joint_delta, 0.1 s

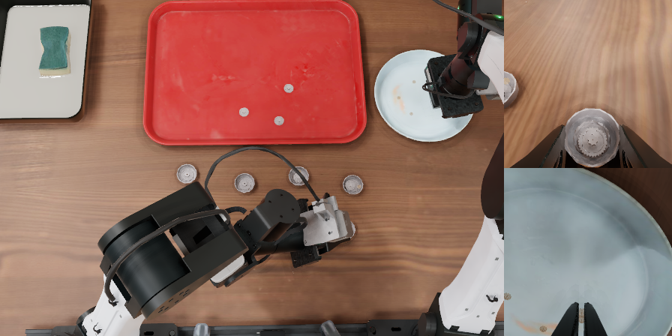R joints -8 121 88 -54 0 73, 404 -305 45, 6 0 -100, -99 -16 -6, 5. L joints -55 119 30 57 23 13, 185 -122 13, 15 -87 -47, -98 -17 1, 35. Camera 17 29 913, 30 0 -95, -2 -100 0

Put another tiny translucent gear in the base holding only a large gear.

R511390414490466513495 L500500500500500500495
